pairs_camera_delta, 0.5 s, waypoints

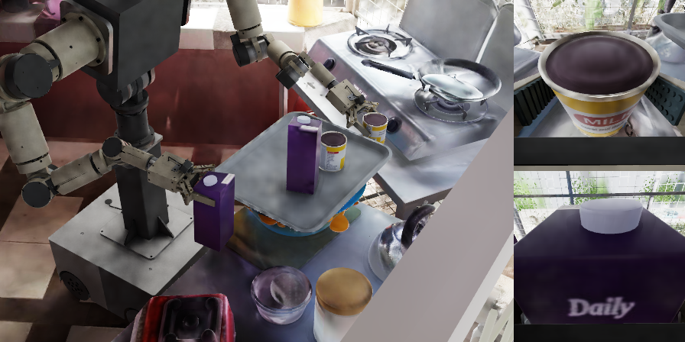R -85 53 1603, 89 36 -29, -45 57 -68, 67. L 362 -124 2027, 66 72 -21, -68 46 -57, 74. Base. Camera 1326, 0 -77 -63

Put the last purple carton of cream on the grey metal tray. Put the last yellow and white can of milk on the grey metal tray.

R: position x=+13 y=-89 z=-21 rotation rx=-0.5 ry=-2.9 rz=-2.3 grip=-40 | L: position x=-49 y=-56 z=-53 rotation rx=-0.4 ry=+4.5 rz=+3.7 grip=-40 | base forward=+0 left=+0 turn_left=+0.0
